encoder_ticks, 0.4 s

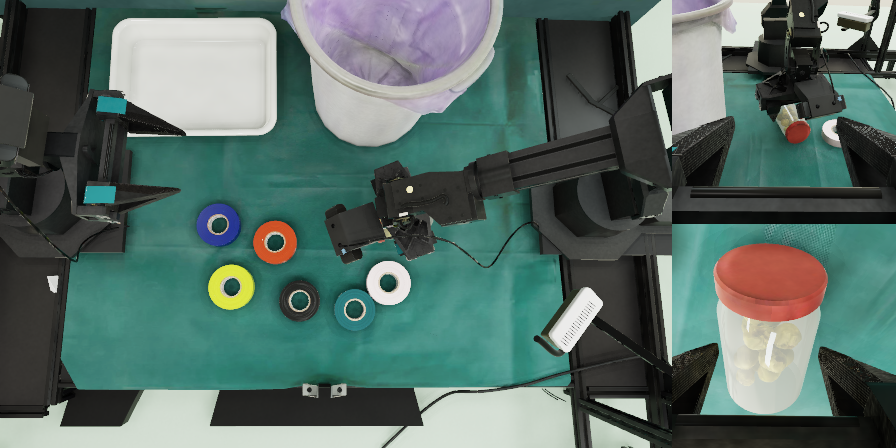R joints 7 15 22 -3 65 -11, -28 -142 36, 8 -21 -97, 94 34 0, 67. L joints -1 -54 71 0 -14 -1, -5 182 270, -3 -100 -6, -100 2 3, 67. Camera -165 0 785, 16 -3 -99, 0 -100 3
2129,2224,2302,2010,2784,1919,67,2031,1429,2853,2046,1891,2038,67

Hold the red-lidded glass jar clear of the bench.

2129,2236,2310,2008,2782,1920,67,2031,1429,2853,2046,1891,2038,67
